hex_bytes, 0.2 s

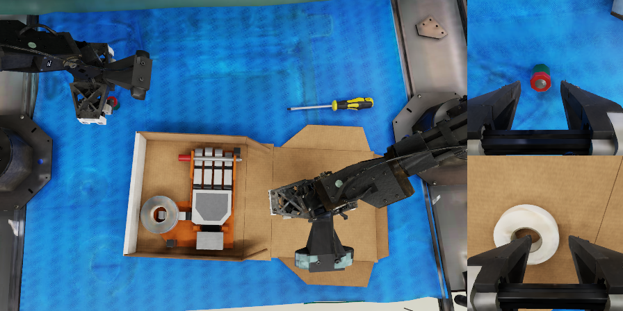R 142 732 57, -1 100 0, -100 -1 -7, 39. L -262 726 275, 0 100 0, -4 0 -100, 39. Camera 771, 0 98 21, 100 0 0

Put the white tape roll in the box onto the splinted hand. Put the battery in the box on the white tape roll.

8048038458008008005C67FB80984C8008008005DC
